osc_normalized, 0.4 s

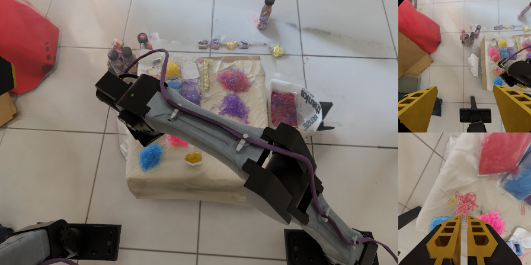R 280 132 37, 13 12 -98, 61 -80 -2, 6. L 274 356 312, 50 2 -87, 0 -100 -2, 93. Camera 89 1 610, 31 2 -95, 2 -100 -1

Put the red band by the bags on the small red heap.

[0.001, -0.004, -0.010, -0.001, 0.002, -0.003, 1.00, 0.000, 0.000, 0.000, 0.000, 0.000, 0.000, -1.00]
